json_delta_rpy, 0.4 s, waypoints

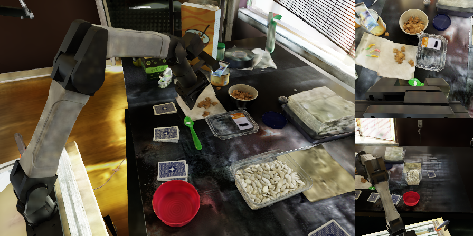R 505 123 87, 47 -1 -88, -8 -100 -3, 20. Camera 157 -400 564, 38 66 -65, 86 -51 -3

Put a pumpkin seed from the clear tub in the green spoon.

{"done": true}
